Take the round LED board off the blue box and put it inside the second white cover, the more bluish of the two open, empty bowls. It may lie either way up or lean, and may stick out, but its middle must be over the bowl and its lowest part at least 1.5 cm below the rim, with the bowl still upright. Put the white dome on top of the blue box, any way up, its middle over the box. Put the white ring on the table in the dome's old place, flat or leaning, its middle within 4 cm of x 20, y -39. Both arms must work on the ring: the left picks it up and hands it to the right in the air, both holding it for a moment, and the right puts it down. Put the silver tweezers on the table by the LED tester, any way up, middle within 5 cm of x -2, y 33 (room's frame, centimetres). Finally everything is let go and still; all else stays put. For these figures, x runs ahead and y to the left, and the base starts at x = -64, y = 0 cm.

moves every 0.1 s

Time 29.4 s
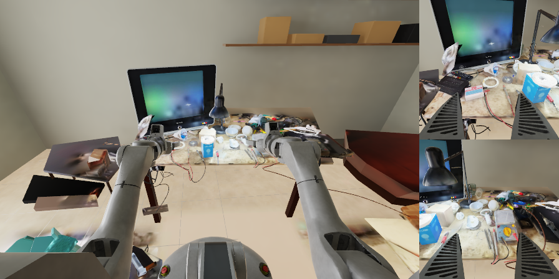C530 R565612442501545589600499499119e552590286 L445613442498543590600503501119e435590285 E500530

B505499499 E499504
B509497500
B514496501
B518494501
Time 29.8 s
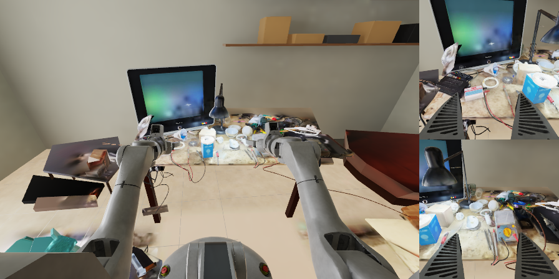C530 R565612442501545589600499499119e552590286 L445613443498543590600503501119e436590285 E500530

B520493501
B521492501
B522492501
B522492501
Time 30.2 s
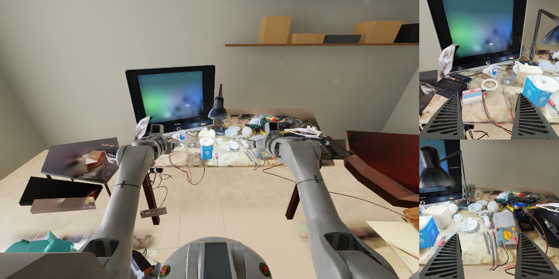C530 R563614441500545589600499500119e552591284 L443615439497543590600503502119e436592282 E500530

B522492501
B522493501
B521493501
B521493501
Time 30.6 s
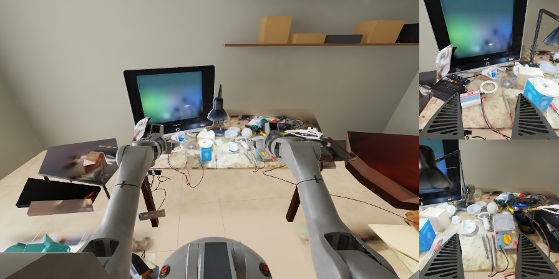C530 R564612439501545589600499500119e552589283 L444613438497543590600503502119e436590281 E500530

B521492501
B521492501
B522492501
B522492502
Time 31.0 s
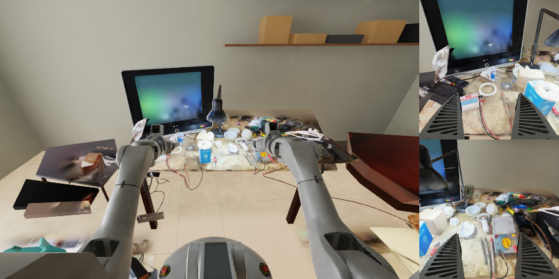C531 R562617442499545589600499501119e552595285 L442618439496543590600503503119e436595282 E500530

B522493502
B522493501
B522493501
B521492501
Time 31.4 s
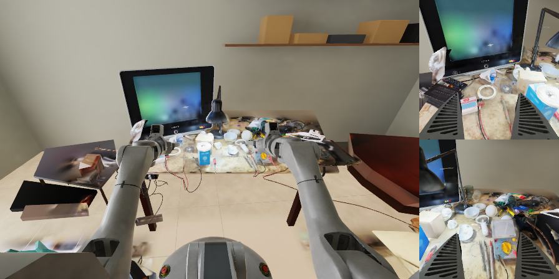C530 R564613442501545589600499500119e552590286 L444614442498543590600503501119e435591284 E500530

B521492501
B521492502
B521492502
B522492502
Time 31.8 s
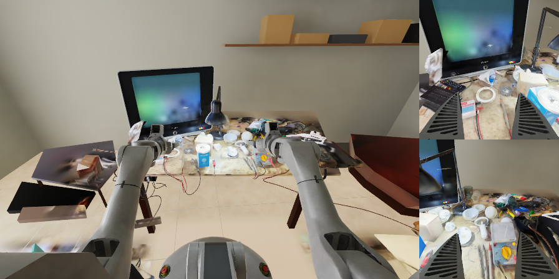C531 R567619435502545589600499498119e553597279 L447620437499543590600503500119e437597279 E500530

B522492501
B522492501
B522493501
B521493501
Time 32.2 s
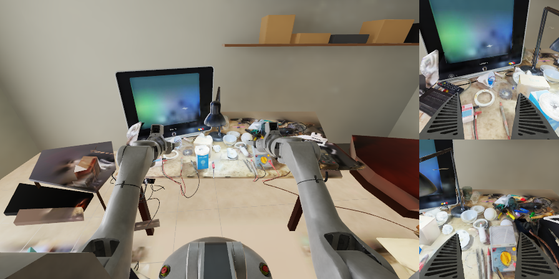C531 R565617440501545589600499500119e554595283 L445618439497543590600503502119e437595282 E500530

B521493501
B521492502
B521492501
B522492501
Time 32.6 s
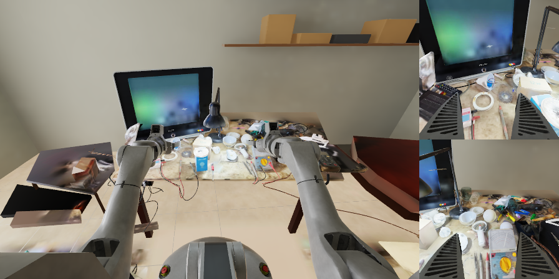C530 R563617444501545589600499500119e551594287 L443618443497543590600503502119e435595285 E500530

B522492501
B522492502
B522492502
B521492501
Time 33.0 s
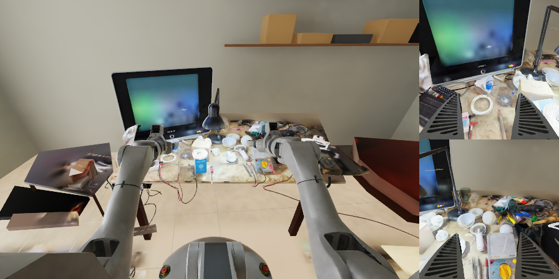C529 R565611445500545589600499501119e555588289 L445612443496543590600503503119e439589285 E500530

B521493501
B521493501
B521493501
B522492501
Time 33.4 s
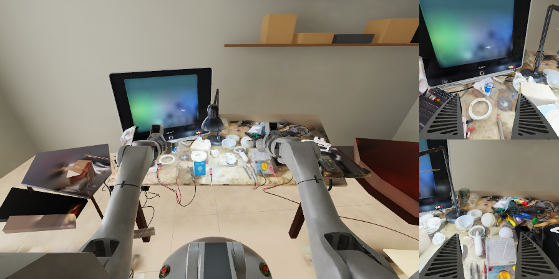C530 R564614444499545589600499501119e555591288 L444615442496543590600503503119e438592284 E500530

B522492502
B522492502
B522492502
B521492501
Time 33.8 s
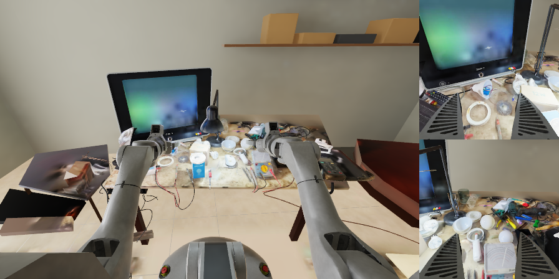C530 R563615443500545589600499501119e554592286 L443616441496543590600503503119e438593283 E500530

B521492501
B521493501
B521493501
B522493501
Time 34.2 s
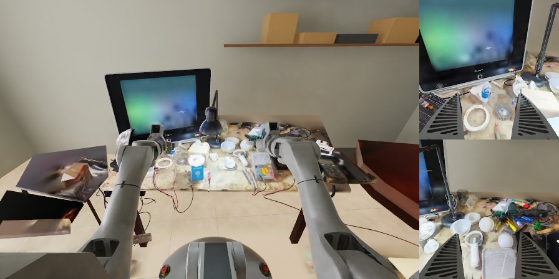C530 R565613443500545589600499500119e554591286 L445614441497543590600503502119e438591283 E500530

B522492502
B522492502
B522492502
B521492501
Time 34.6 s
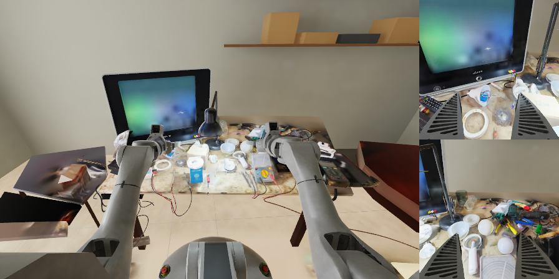C530 R566614442499545589600499501119e556592285 L446615439496543590600503503119e440592282 E500530

B521492501
B521492501
B517494501
B512496500
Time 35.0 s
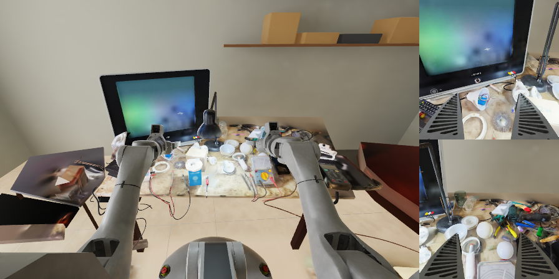C530 R565614442500545589600499501119e555591285 L445615440496543590600503503119e439592282 E500530

B508497500
B505498500
hold
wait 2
L511500495500502500485
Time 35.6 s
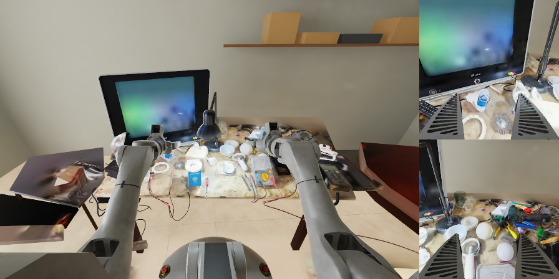C530 R565614442500545589600499501119e555591285 L445614439497543590600503503114e439592281 E500530

L522500491500504499485
L540502483499508499462
L553503478498510499469
L557504477498509498460
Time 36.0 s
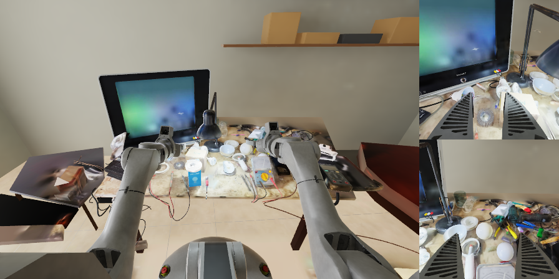C530 R565614442500545589600499501119e555591285 L459614434505543590600502493068e440593279 E500530

L559504479499508498472
L561504483499505499482
L558505486499502499500
L560505490499500499490
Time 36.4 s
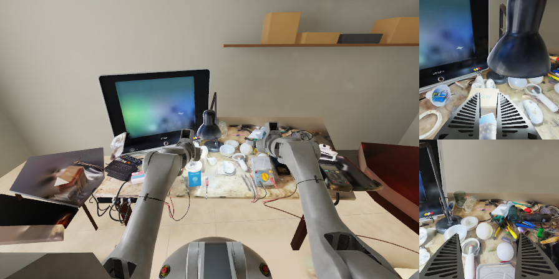C530 R565614442500545589600499501119e555591285 L486616428513545589599501486033e450595277 E500530

L559506492499499500491
L557510494498499500500
L552515495497499500500
L536527496495499500500e513493510
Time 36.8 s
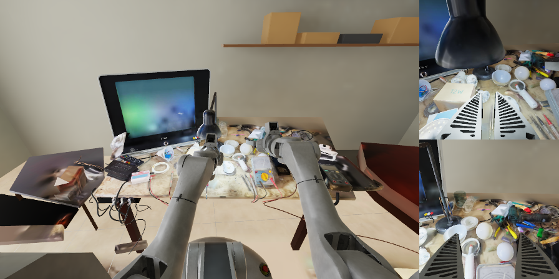C530 R563614443501545589600499500119e552592287 L507623427512548587599500486026e459594281 E500530

L521538498493498500500e502494513
L503544501492498502500
L499545502492499501500
L497538507494499500500
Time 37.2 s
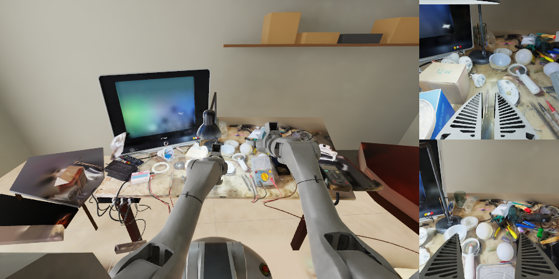C530 R563614443501545589600499500119e552592287 L509641427509558581599501488026e459591287 E500530

L499531511495500500500e491489522
L501523516496500500500e490485527
L493519521497499502500
L496513519
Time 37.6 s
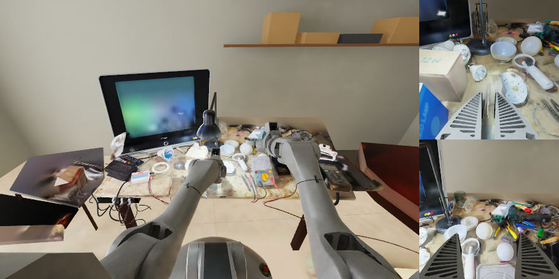C530 R563614443501545589600499500119e552592287 L508651432509563577599500488026e457586295 E500530

L499509515499500500500
L502504508
L502499503e496496506
L502499501e495498503
